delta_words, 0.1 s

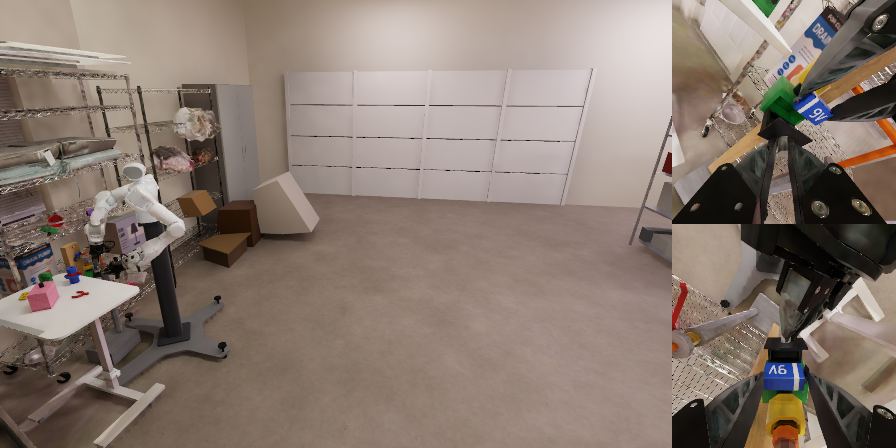R -1553 1055 2018, -14 98 -10, 45 -3 -89, 46. L -1518 1108 2033, -93 35 -6, -30 -70 64, 14. Camera 1026, 0 35 94, 100 0 0

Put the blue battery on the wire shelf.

R up 1 away 1 tipaway 0 close 46 L close 14
